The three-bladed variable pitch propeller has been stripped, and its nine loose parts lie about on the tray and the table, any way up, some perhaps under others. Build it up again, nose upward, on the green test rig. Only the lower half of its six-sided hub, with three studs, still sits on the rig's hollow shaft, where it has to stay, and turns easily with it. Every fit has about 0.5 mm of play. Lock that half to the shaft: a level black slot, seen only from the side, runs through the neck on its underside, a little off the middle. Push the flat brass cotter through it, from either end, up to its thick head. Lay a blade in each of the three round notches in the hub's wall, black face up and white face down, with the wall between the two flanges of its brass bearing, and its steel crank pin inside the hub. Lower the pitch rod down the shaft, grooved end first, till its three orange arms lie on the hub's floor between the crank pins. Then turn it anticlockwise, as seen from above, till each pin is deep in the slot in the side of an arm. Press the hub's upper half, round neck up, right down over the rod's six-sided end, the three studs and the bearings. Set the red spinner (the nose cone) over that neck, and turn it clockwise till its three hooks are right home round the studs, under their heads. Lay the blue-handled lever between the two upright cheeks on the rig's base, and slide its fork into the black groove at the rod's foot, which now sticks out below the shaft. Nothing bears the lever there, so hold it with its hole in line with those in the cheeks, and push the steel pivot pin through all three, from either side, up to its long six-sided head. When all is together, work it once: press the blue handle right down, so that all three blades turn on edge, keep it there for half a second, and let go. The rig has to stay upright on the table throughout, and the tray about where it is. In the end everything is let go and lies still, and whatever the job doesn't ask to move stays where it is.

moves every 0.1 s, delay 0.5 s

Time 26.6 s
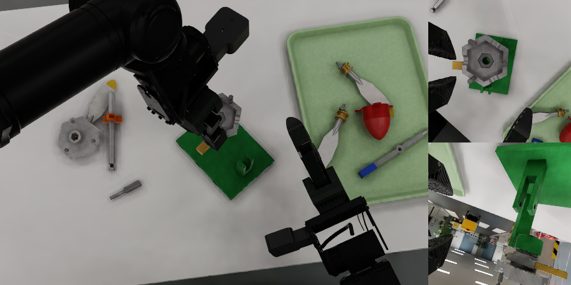C574 R536742328472531591458411517050e617703220 L495722315519598495580482442026e435627273

R505506496494502484500 L501491496494493484500
R505504496495501484500 L501491495494493484500
R505505496494501484500 L501491496494493484500
R506506496494502483500 L501491495494493484500
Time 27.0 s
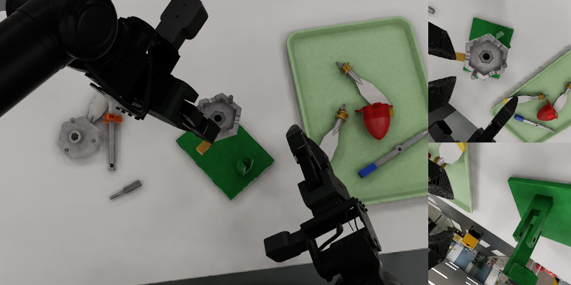C574 R540746326486544589438426526047e617703223 L496718314543590492578459454026e424631269

R505504496495502484500e489505508 L501492495494492484500
R506506495494502484500 L501492495494492484500
R508507495494502484500 L501492494494493484500
R507506496495502484500 L502491495494493484500
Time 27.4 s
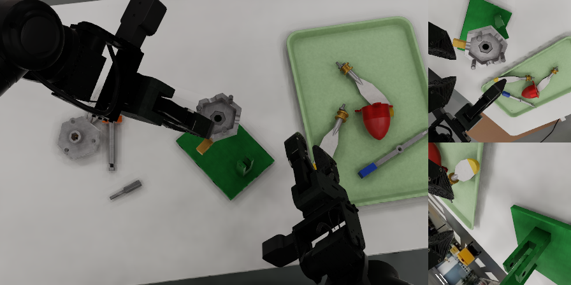C574 R543750323501554584422447534047e615704227 L497713313564577492570438465026e414637263

R507508495495502483500 L502491495494493484500
R508509494494502483500 L502491494494493484500
R509511493494502484500 L502491494494493484500
R505506496497501491500e490506495 L501495495496496490500
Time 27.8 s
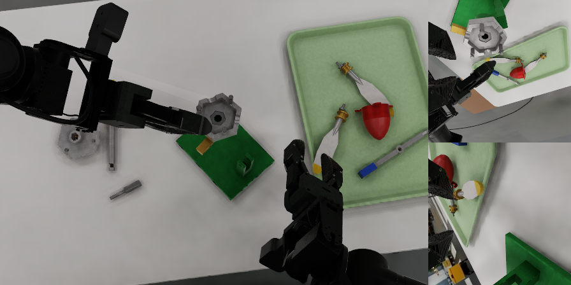C574 R547752320517559579413471541047e611706231 L497709313581559496557421477026e407643257

Re493506490 L501494495496496490500
L503488495495494486500
L501491494493493485500
L502491494494494486500e493517486
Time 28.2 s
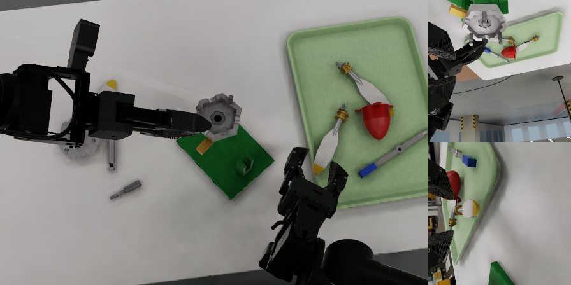C574 R551757317535558573411497545047e606707233 L498705312592538503538408488026e402649251

L502493495496496490500e495513489
Re496504490 L501493495497497491500
Re495505488 L502492496497497491500
L502493495497497492500
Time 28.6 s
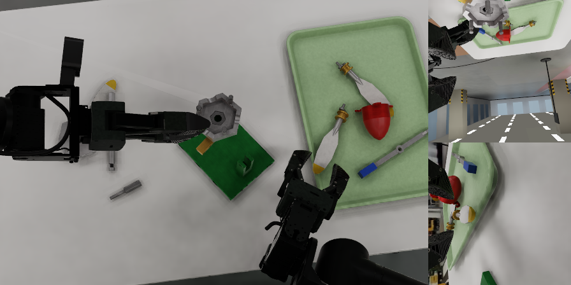C574 R552757317537558573411499545047e604709232 L498702312597522509522403496026e399653246

L502492495497497492500
L501494496497498494500
L501498497
Re496503493 L501499498
